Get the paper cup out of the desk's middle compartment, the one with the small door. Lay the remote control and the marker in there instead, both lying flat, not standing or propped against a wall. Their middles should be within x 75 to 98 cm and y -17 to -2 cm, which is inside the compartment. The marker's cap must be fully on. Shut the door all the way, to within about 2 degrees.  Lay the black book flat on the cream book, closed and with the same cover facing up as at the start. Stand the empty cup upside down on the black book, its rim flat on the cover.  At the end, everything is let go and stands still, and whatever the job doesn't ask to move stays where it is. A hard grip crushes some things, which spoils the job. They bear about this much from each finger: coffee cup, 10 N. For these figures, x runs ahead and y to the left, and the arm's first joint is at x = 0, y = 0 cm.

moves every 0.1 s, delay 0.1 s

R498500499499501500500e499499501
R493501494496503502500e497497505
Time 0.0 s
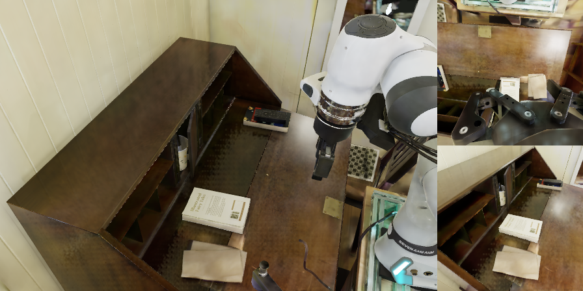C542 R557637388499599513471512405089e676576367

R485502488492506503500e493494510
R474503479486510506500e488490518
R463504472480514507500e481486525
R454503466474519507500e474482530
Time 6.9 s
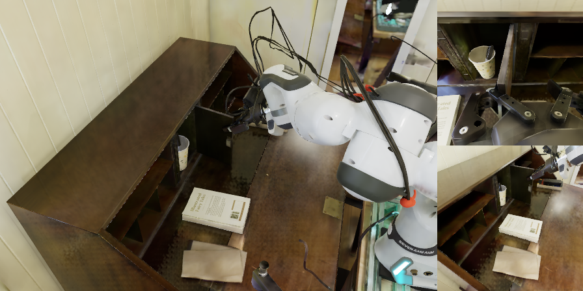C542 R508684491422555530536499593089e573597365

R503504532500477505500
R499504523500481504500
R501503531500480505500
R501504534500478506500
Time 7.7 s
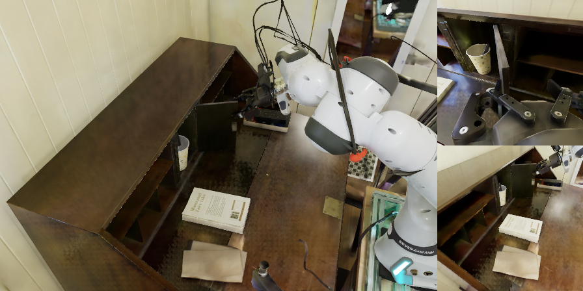C542 R513685509412547503504499600089e569601398

R531517495499489503500
R531518481499491503500
R525516475499492503500
R518515463499494503500
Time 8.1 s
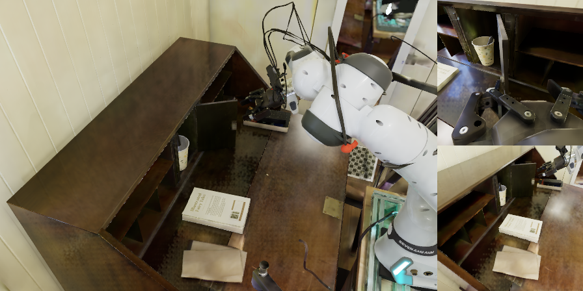C542 R522689510411545496495499600089e570604406

R513514454498496503500
R510513446498497503500
R507507453498498503500
R507504451499499504500
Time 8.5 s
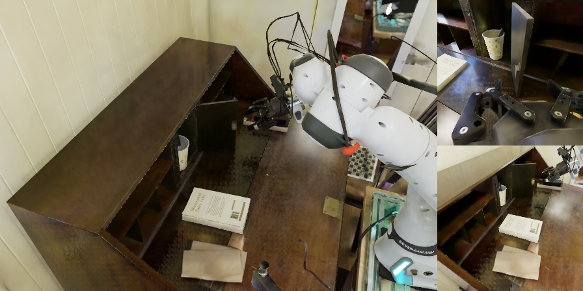C542 R525695500411545493492499600089e569603403

R509502452499500504500
R511503449499500505500
R510501459499501505500
R501504460499502505500
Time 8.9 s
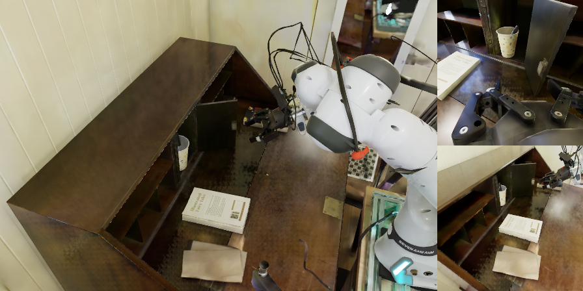C542 R525698488411545491489500599089e570600397

R492506461500503505500
R490506466500502505500
R479509473500502505500
R470510482499503505500
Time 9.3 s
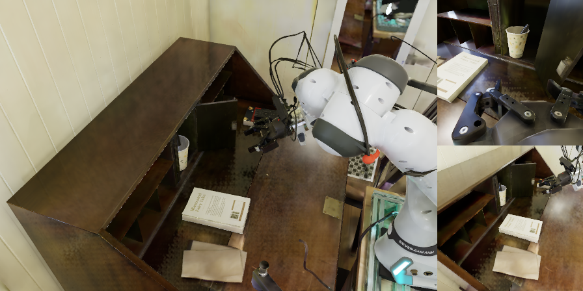C542 R523701478410543491490500600089e570597391

R463511489499503505500
R458512492499503505500
R455512495500503504500
R454513498500503503500
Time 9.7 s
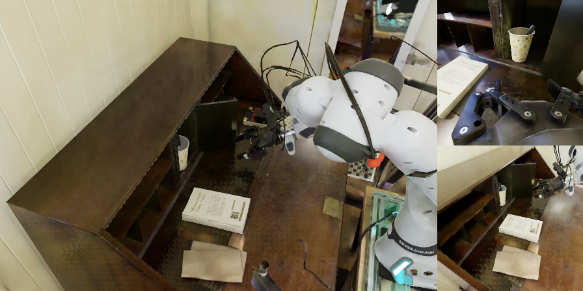C542 R514704475409540493492500600089e570598389

R467511500499502502500
R467514502499502502500
R465516504498503502500
R462518504498503502500
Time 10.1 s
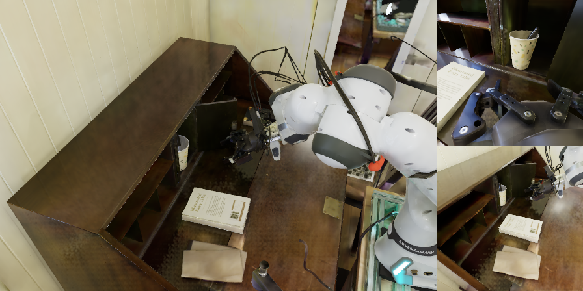C542 R500707473407537495494498600089e567601388

R468516503498502501500
R471515504
R475513505498502501500
R478511506498503502500
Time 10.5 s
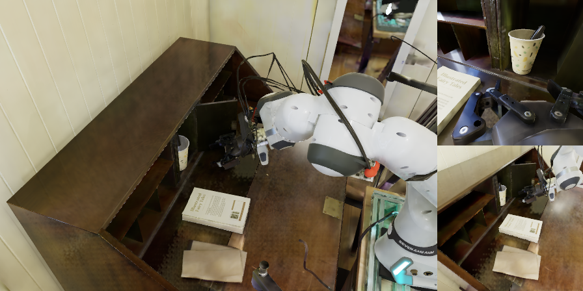C542 R491710472407537496495498600089e565605387

R481511505498503502500
R484510505498502501500
R487509505
R489507505
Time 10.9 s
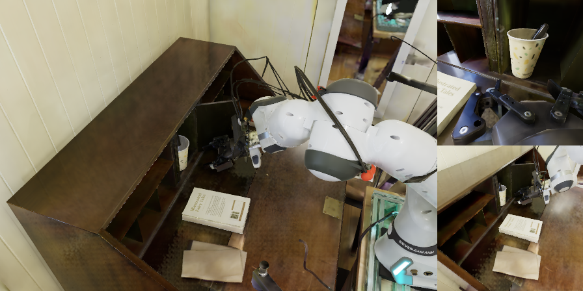C542 R484713472407536497496498600089e563609387

R490506505498502501500
R491506505498502502500
R491507504498502502500
R493506504498502501500
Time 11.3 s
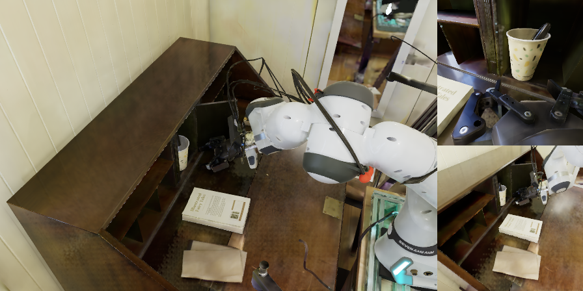C542 R481714473406535497496498600089e562611387

R496506505
R498504505e502497511
R499503505e502496511
R500502504
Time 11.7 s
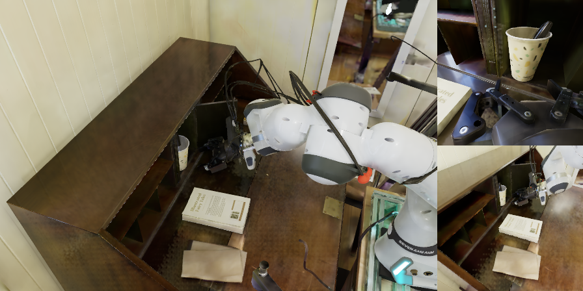C542 R479715473406535497496498600089e562612387

R500501503
R501500502
hold
R500497500
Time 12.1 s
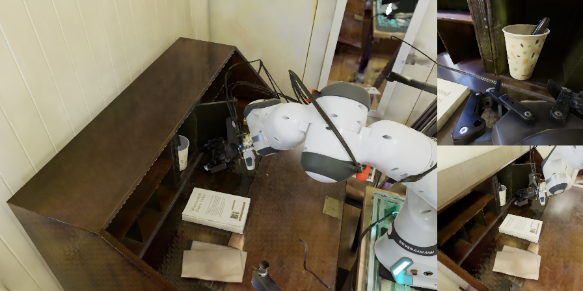C542 R479716474406535498498500600089e562612389

R500496498
R500497498
R501498498
R502500498
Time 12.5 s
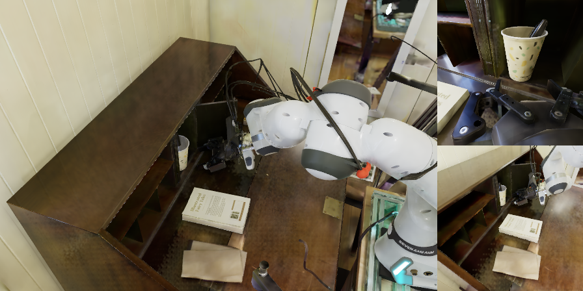C542 R479715474406534498499501600089e562611390

R503501498
R503502498
R503502498
R503501499
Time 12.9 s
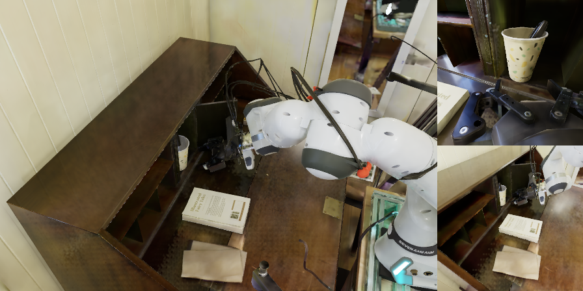C542 R479715474406534498498500600089e562611390

R502501499
hold
hold
hold
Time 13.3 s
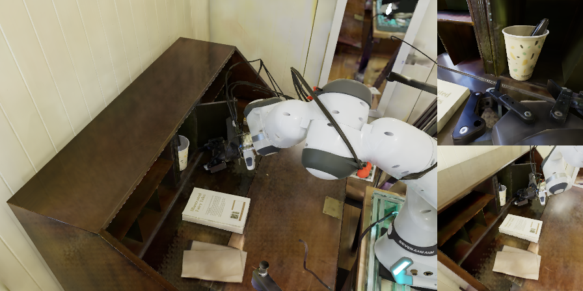C542 R479715474406535498498500600089e562611390

hold
R490501501500504500494
R481504502500509500494
R472506503500513501495
R465507503500514501500
R464507503500512501500e496509497
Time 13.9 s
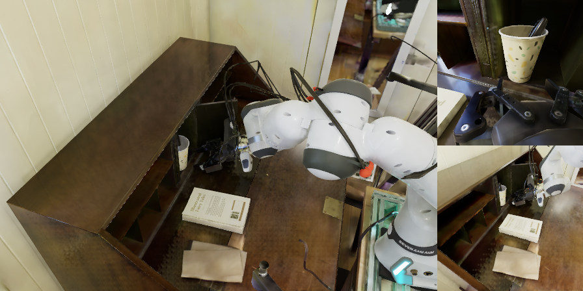C542 R477716474406535503504500600083e563610389

R466508505501509500500e496510502
R469506508501507501500
R471504512501505501500
R475503513500504501500
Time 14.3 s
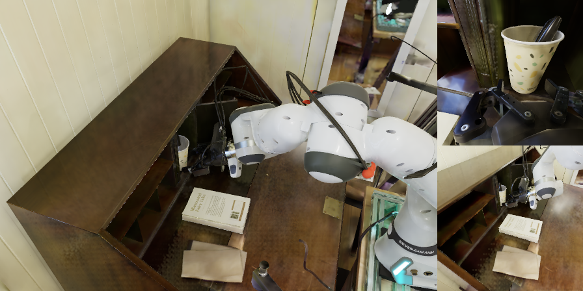C542 R467717473407535511512500599083e562611389

R477504513500503501500e496512513
R483501510500503501500e498506512
R488497507
R493487505500503501500
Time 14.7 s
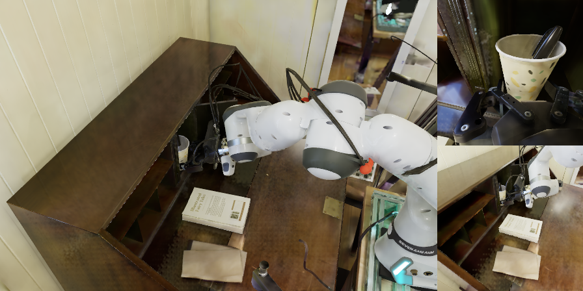C542 R462715475407534513514500599083e562612391

R496478503500503501500
R497472501500503502500
R500469500500503502500e513476501
R511472495e517471499
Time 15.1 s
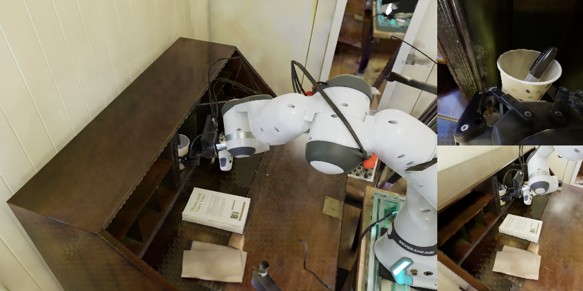C542 R460708477406532516516499599083e564608392

R521475491
R533481485499502500500
R542485480
R542490478
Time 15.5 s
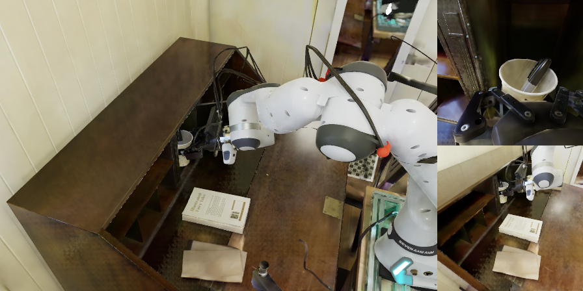C542 R464699477406531518518499598083e569599392

R545490478
R547489479499499500500
R545488482
R547487485499497501500
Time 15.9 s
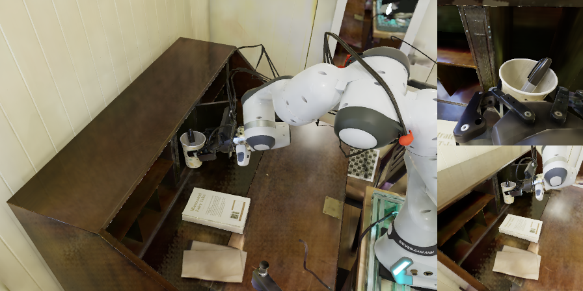C542 R476697472407532518518498598083e577590391

R549486488499495502500
R550486490499495502500
R551486494499494502500
R551486496499493502500
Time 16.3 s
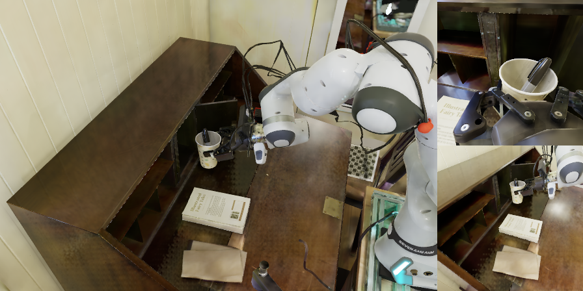C542 R488694469407533514514498599083e584583392

R551486498498492502500
R538488501498495503500
R539489503499495503500
R540491503499494503500
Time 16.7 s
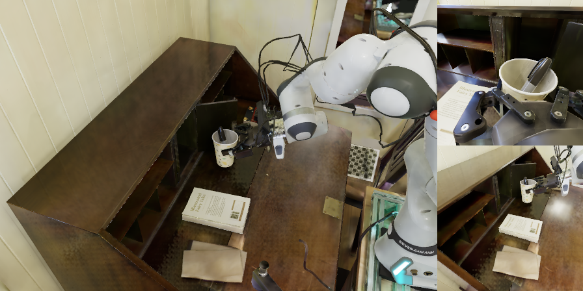C542 R502692468406533506506499600083e592577395

R546492504499492502500
R538493506499494502500
R539494507500495502500
R541495505500494503500
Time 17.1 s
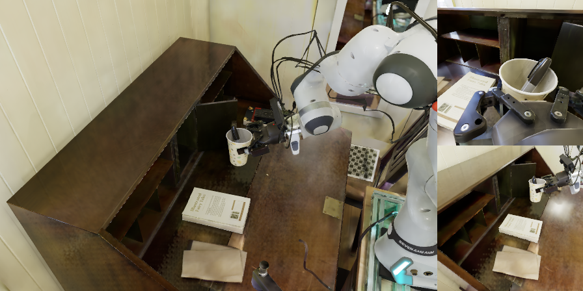C542 R515690467405532497496499600083e598575399

R545497504500493503500
R538498506499495502500
R539500507500495502500
R540502506500494502500
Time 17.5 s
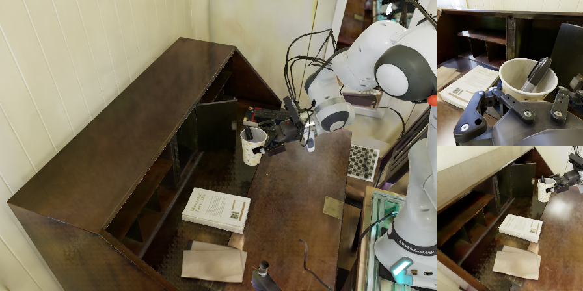C542 R527690467405530489488498599083e602574403

R545505505500493502500
R538507508500495501500
R540510509500495500500
R542513507501494500500
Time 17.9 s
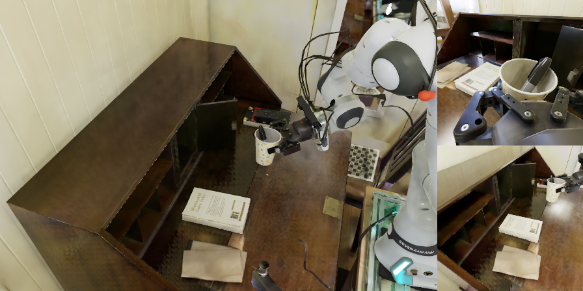C542 R539689466405527482480497598083e603575407

R547515507501493499500
R539514509500495499500
R540514511500494498500
R541515510501493498500
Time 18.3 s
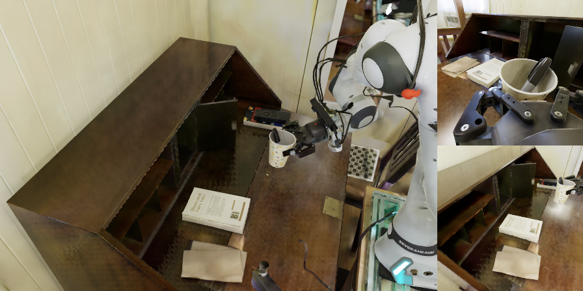C542 R551691464406525476474495596083e601577412

R546516510501491498500
R539515511500493498500
R541516511500493498500
R542517509500492498500
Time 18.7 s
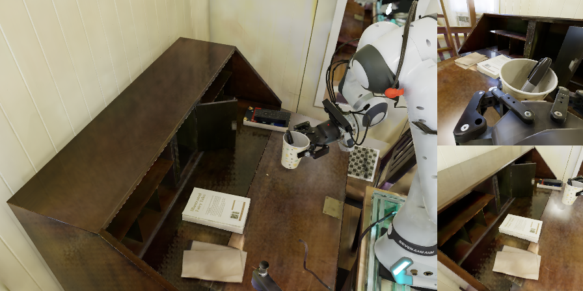C542 R563693464408524470467492594083e600581419

R546518508500491498500
R538517509499492498500
R540518509499492498500
R543518508499491498500
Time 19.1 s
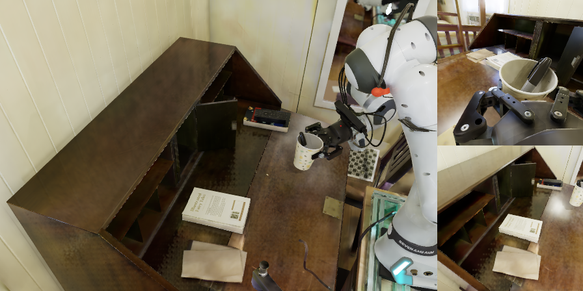C542 R574695463410523464461489591083e599586426

R548519507499490498500
R540517508498492498500
R539520508498493498500
R537521507498493498500
